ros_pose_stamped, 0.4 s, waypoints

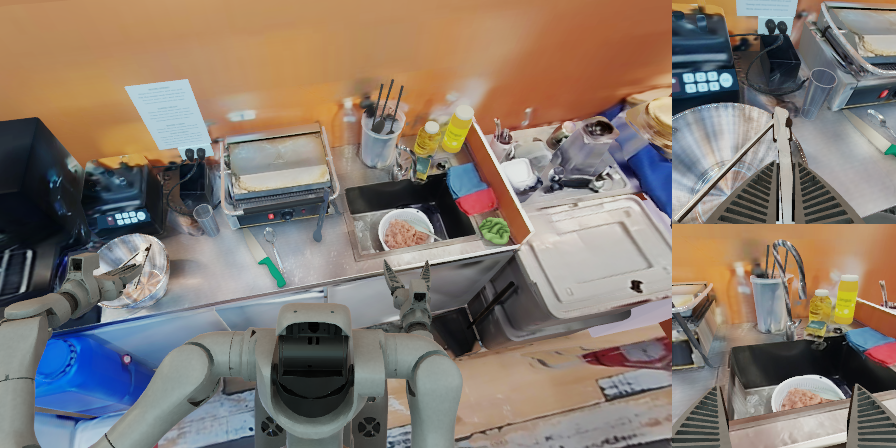R 342 -261 356, 94 -1 -35, -1 -100 0, 119. L 291 535 411, 68 -17 -72, -9 -99 15, 13. Camera -161 -30 1450, 51 -1 -86, 1 -100 2
right_pose: {position: {x: 0.3420, y: -0.2615, z: 0.3555}, orientation: {x: 0.821, y: -0.005, z: 0.571, w: 0.004}}
right_gripper: {position: 0.1189}
left_pose: {position: {x: 0.2910, y: 0.5346, z: 0.4114}, orientation: {x: 0.926, y: -0.015, z: 0.367, w: 0.084}}
left_gripper: {position: 0.0132}

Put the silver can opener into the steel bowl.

left_pose: {position: {x: 0.3011, y: 0.5716, z: 0.3883}, orientation: {x: 0.955, y: 0.008, z: 0.282, w: 0.090}}
left_gripper: {position: 0.0000}
